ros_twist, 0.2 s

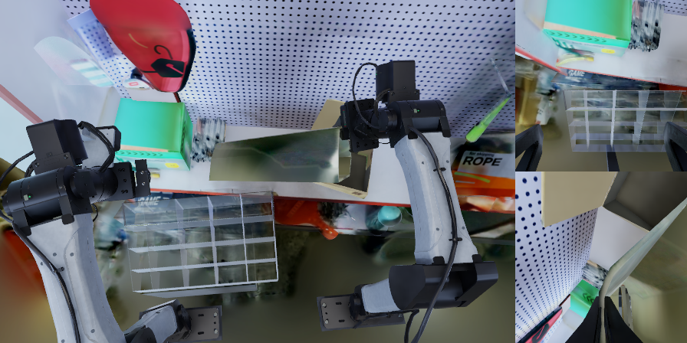R 383 -188 683, 48 31 -82, -85 -6 -52, 4. L 282 280 718, 47 1 -88, 3 -100 1, 98. Camera 12 15 1300, 41 -1 -91, -8 -100 -2

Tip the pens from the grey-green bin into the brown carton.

right_twist: {linear: {x: 0.044, y: 0.026, z: -0.028}, angular: {x: 0.02, y: 0.00, z: 0.02}}
right_gripper: {position: 0.000}
left_twist: {linear: {x: 0.000, y: 0.000, z: 0.000}, angular: {x: 0.00, y: 0.00, z: 0.00}}
left_gripper: {position: 0.098}
